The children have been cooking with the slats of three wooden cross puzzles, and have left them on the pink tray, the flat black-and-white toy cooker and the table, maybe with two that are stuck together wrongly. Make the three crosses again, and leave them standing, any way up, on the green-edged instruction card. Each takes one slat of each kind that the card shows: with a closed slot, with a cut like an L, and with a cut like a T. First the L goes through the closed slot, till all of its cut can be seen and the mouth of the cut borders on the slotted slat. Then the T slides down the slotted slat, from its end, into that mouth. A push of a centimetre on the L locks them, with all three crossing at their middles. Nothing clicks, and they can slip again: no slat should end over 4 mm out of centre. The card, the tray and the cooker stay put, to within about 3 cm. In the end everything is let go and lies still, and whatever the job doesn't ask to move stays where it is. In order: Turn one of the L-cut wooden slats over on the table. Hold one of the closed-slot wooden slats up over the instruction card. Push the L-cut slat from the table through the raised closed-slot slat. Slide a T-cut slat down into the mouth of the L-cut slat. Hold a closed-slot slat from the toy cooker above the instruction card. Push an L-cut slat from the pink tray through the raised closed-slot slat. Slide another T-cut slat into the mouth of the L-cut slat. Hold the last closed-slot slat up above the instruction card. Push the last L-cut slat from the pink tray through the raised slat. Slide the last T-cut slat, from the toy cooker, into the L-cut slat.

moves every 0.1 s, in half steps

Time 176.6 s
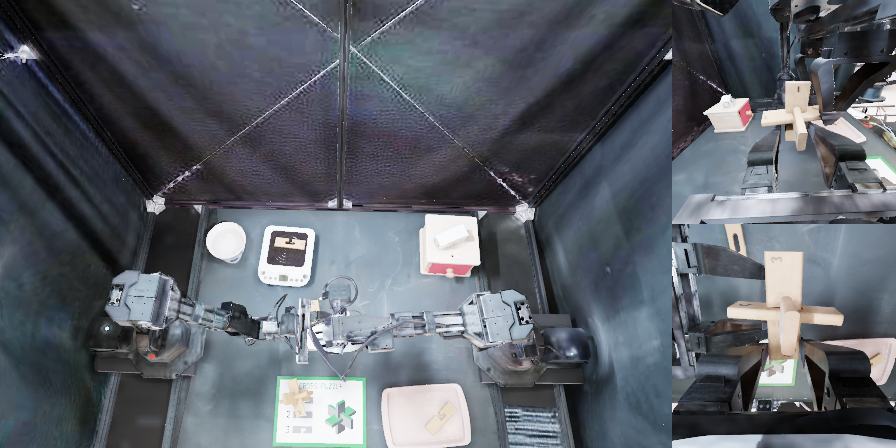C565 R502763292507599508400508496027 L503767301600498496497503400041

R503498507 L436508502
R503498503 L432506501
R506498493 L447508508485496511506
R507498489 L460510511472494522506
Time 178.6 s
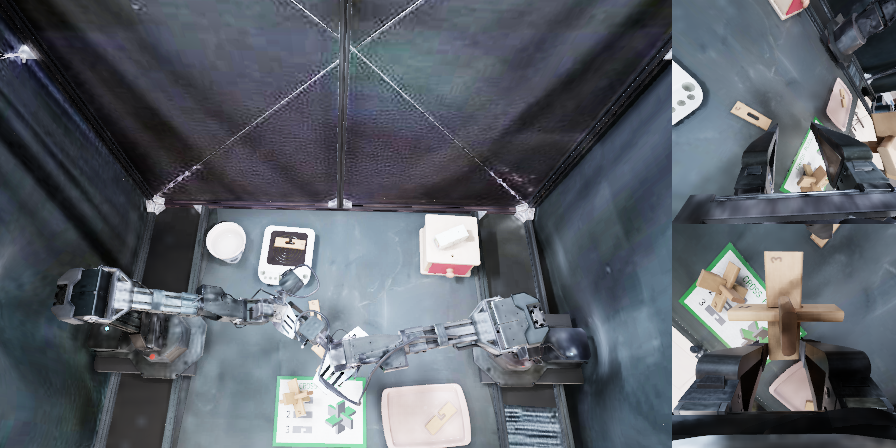C565 R498766279489599502436495423027 L483786311573568506556445438049

R505494442497454514490 L497536538476468533500
R505494442497454514490 L497534538480468532500
R505500442498454516490 L497534538480466532500
R505504444498454518490 L498534536480466532500
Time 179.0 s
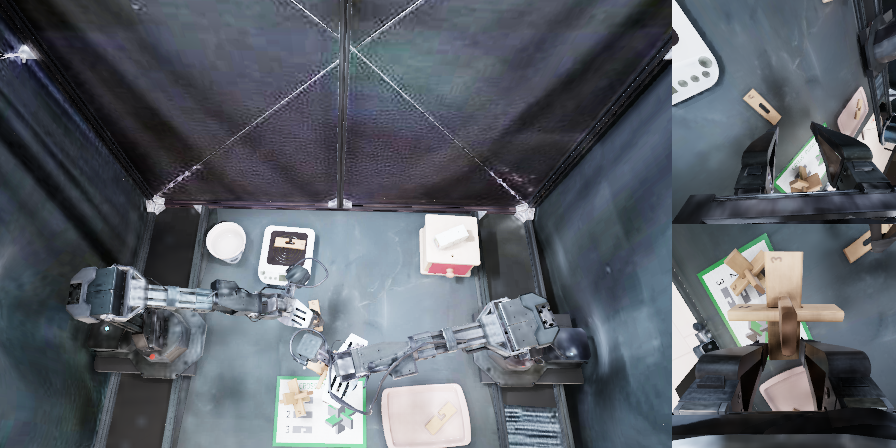C565 R497766273480598499459491409027 L483792314557582507575451456049

R504510446497456520490 L498534534480466532500
R505516444497456520490 L498534534482466535500
R503526443499458522490 L496532534482464535500
R503534443501460523490 L497530532484464533500
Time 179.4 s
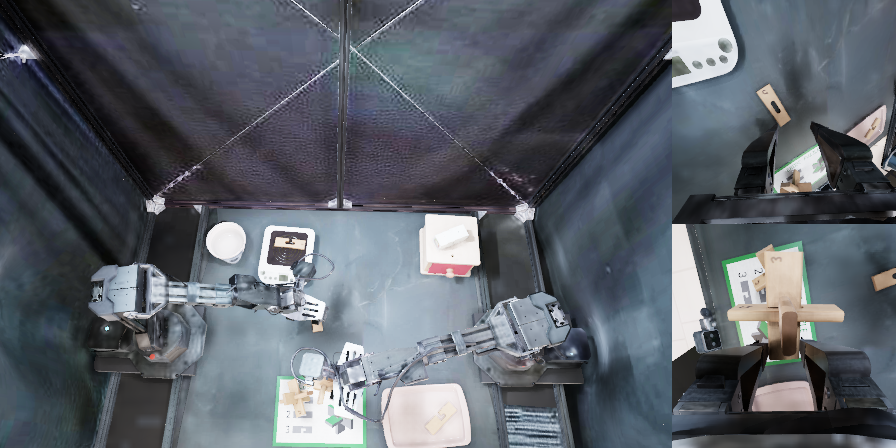C565 R496771268469595493483488402027 L483797317539592506590463476049

R503540443500460525490 L497528530484464533500
R502546445500462527490 L498526528486464534500
R502554449501464531490 L496526526488464534500
R501562451501466531490 L495524523487464536500
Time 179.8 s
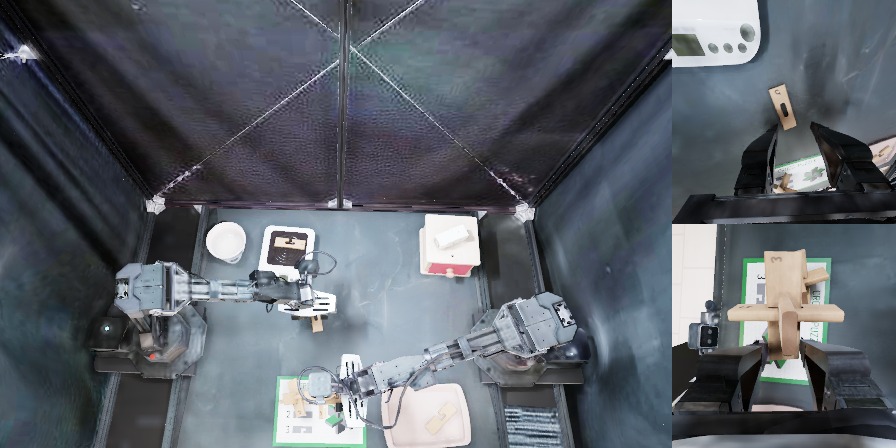C565 R495780263455588488506489401027 L483802319519598503598481496049

R501566451500468535490 L495522523489464537500
R501568453500472537490 L493520521491462537500
R500570455498476536490 L494512517495474523500
R501568459499478533490 L496504518497486512500
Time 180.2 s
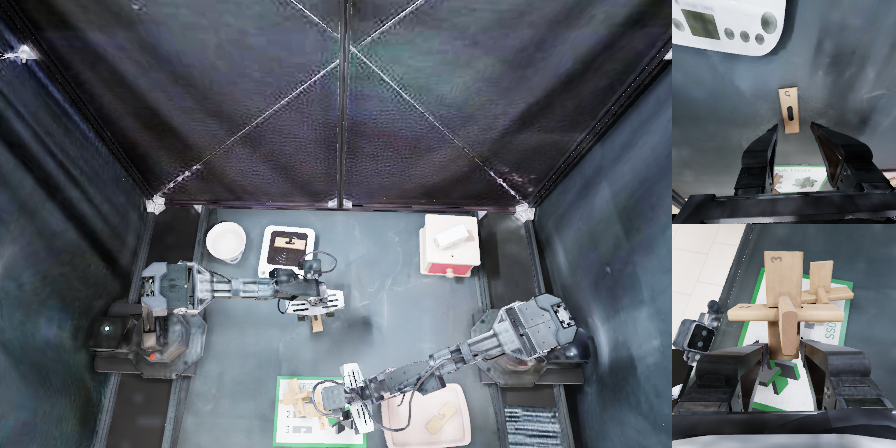C565 R493790258438576480523494403027 L483805320502600501599498511049

R506558466499484522490 L496500518499492504500
R507550471499488520490 L496500516500492502500
R506546473497488520490 L496498516500492502500
R508546475498492518490 L494498515500492502500
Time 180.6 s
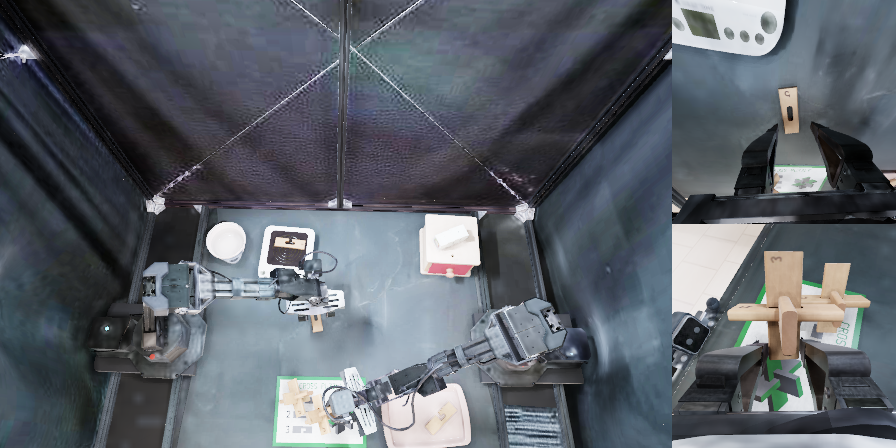C565 R491797256429566475531498405027 L483805320501600500599499512049

R507540477496494516490 L496498516500492502500
R509530478496496507490 L496498516500494502500
R508526481496496507490 L496498516500494502500
R508526481496498509490 L494500517500494502500
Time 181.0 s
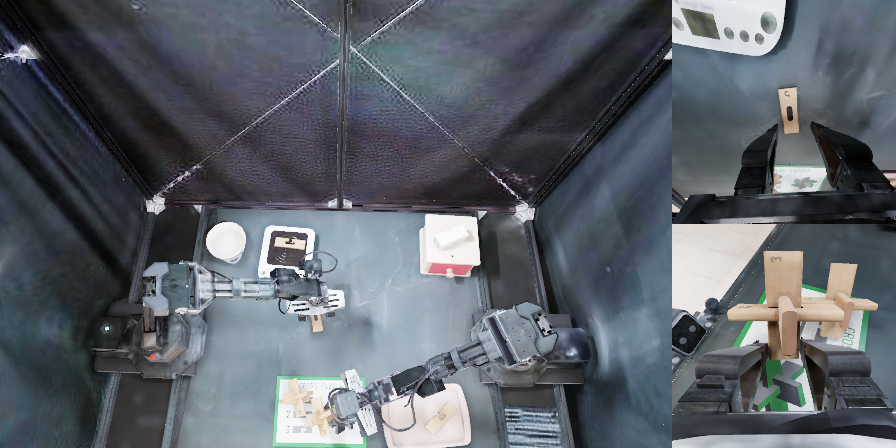C565 R490800255424559473533499405027 L483805320501600500599499512049

R510530482495498513490 L494500517500494502500
R509528479495496513490 L494500515500494502500
R509530479495496513490 L494500517500494502500
R510526484496496507490 L494500517500494502500
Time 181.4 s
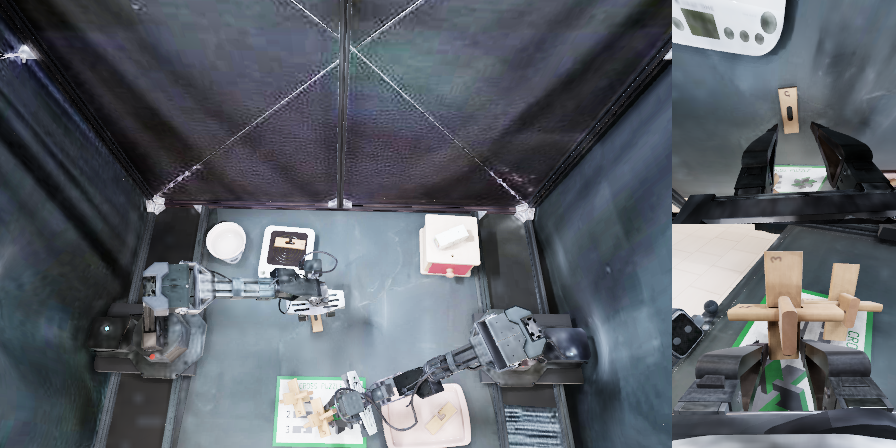C565 R489802255419550471534500406027 L483805320501600500599499512049

R514522485 L494500517500494502500
R513516487 L494498515500492502500
R515516489 L494498515500492502500
R513514489 L495500513500494502500
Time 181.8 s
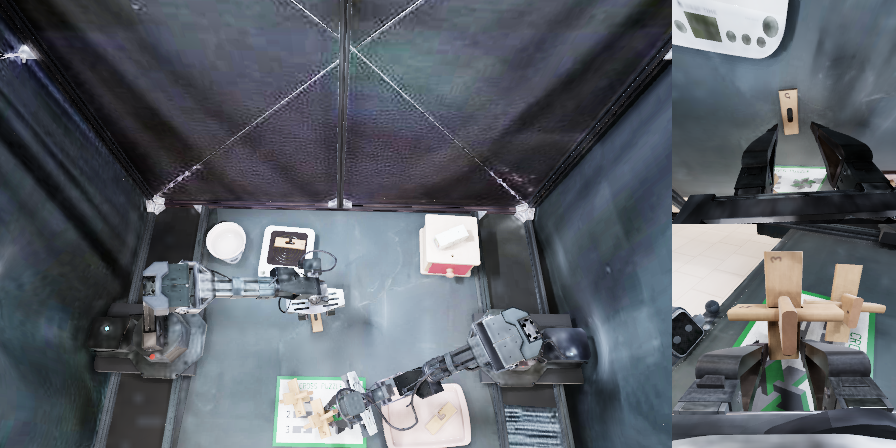C565 R489803254418549470534501406027 L483805321501600500599499513049

R513514489 L495500511
R513514489 L496500509
R513514489 L496500509
R513514489 L496500509
R513512489 L496500509
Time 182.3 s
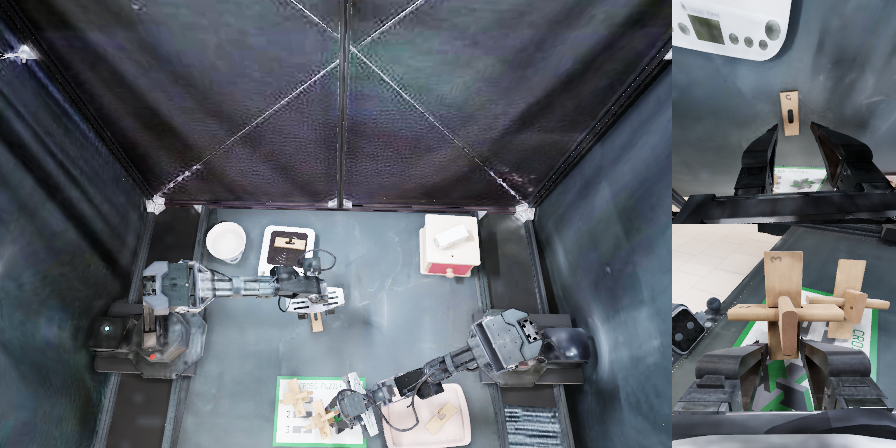C565 R490804253419550470535500406027 L483805321501600500599499514049

R508508494 L499500506
R505504497
R502504499
R502504499
R502504499
R502504499
R502504499
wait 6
R500510498500502498490 L493516496
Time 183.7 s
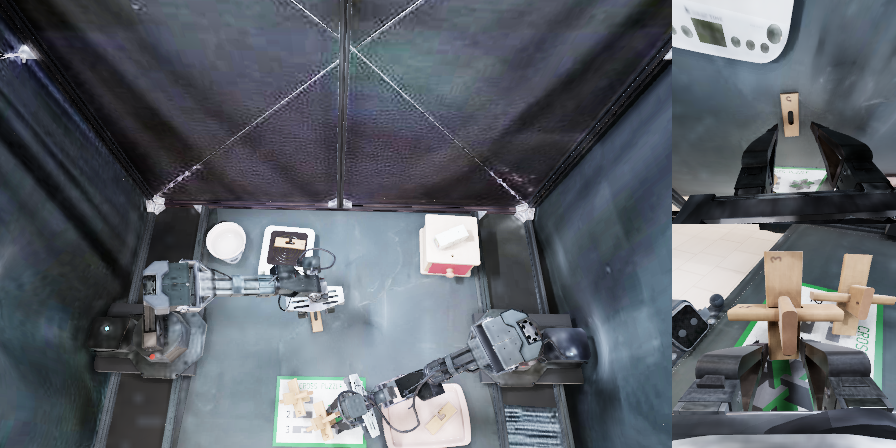C565 R491805253419550470534499406027 L483805322501600500599499515049

R500520498499502494490 L491528496500498498500
R497522497499500494490 L483536494
R495514497 L481536494500496502500
R490504498 L485524494
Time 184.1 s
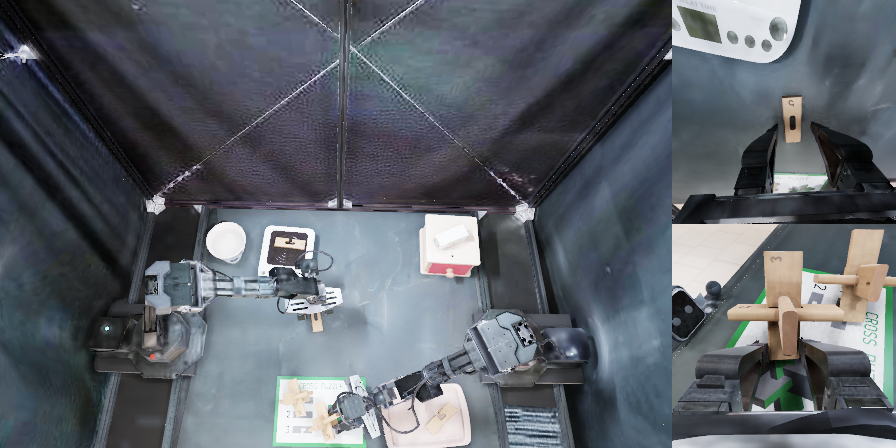C565 R492809253421554470534498406027 L482809322502600501598498517049

R488498499 L487522495
R488496499 L491522496
R486496499 L491524494
R486498499 L491524496
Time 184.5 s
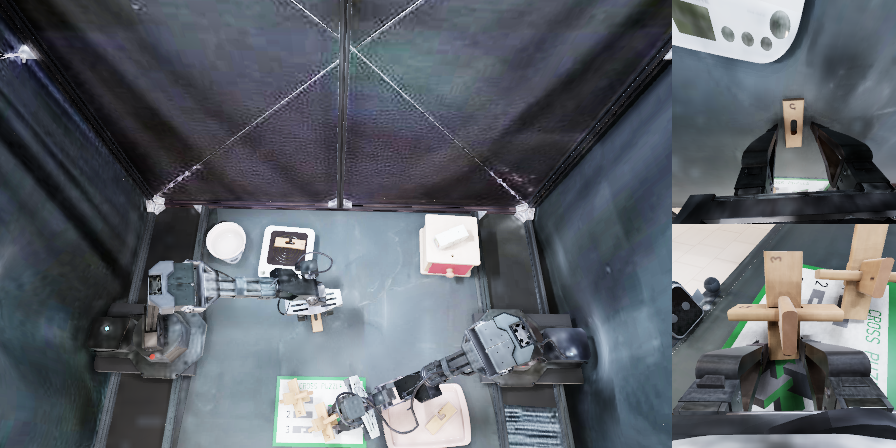C565 R492810252421554470534498406027 L482812322502600501598498518049

R486496499 L491522494
R488498499 L491516494
R488502499 L489516495
R490502500 L491516494
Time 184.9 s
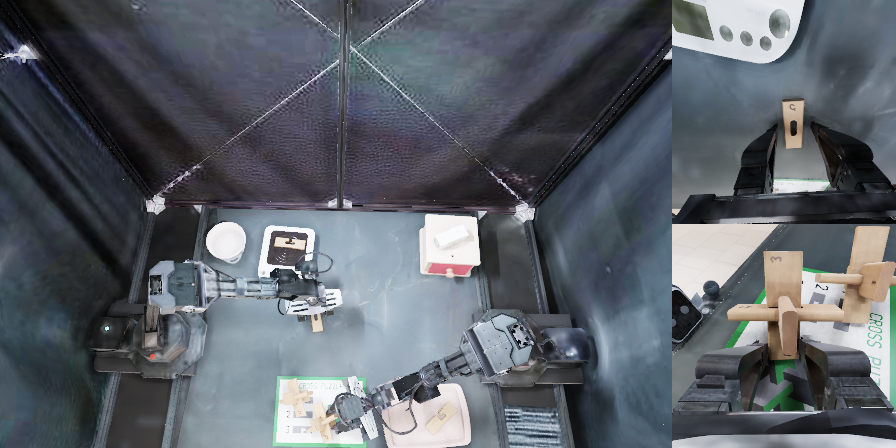C565 R491810252421553470534498406027 L482812322503600501598497518050

R492502500 L491516494
R493502503 L489516495
R493502503 L489516495
R495502503 L489516495
R495502503 L491516494
R495502503 L489516495
R495502503 L491516494
R495502503 L489516495
R496502501 L491516494
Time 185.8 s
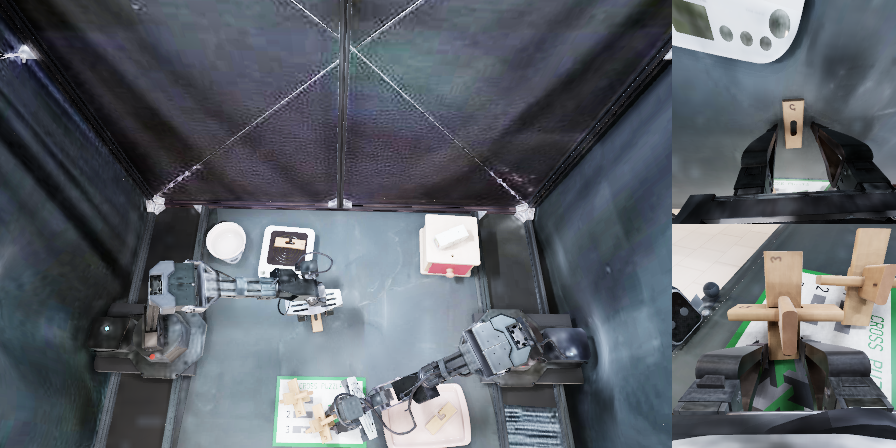C565 R490810252420552470534498406027 L482812322503600501598497518050

L491516494
L489516495
L491516494
L491516494
L489516495
L489516495
L489516495
R501502504500502498514 L489516495499502504460
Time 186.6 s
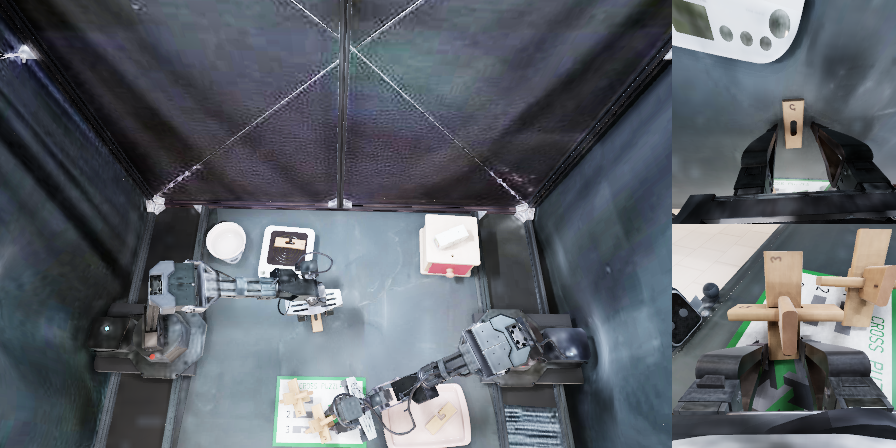C565 R490810252420552470534498406027 L482812322502600501598497518044

R500500502500502498512 L491516494499502504460
R500500502500502500510 L489516493499502504463
L487512495501502504473
L487510495501502504473
